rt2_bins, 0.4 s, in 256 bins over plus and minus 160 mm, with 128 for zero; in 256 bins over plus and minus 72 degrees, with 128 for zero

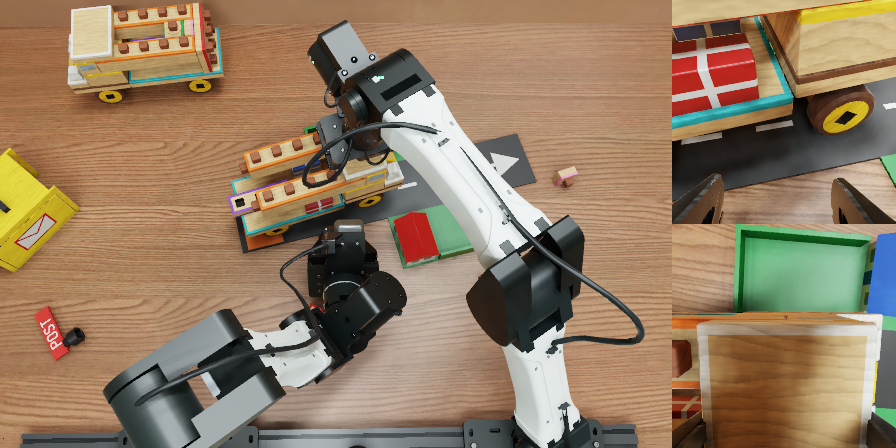R 417 -1 161, 24 7 -97, 30 -95 1, 63. L 307 23 65, 90 1 -43, 1 -100 0, 54. Camera 31 40 899, 34 -1 -94, -2 -100 0

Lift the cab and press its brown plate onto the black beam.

0 128 128 125 128 128 128 196 128 128 128 128 128 128 107
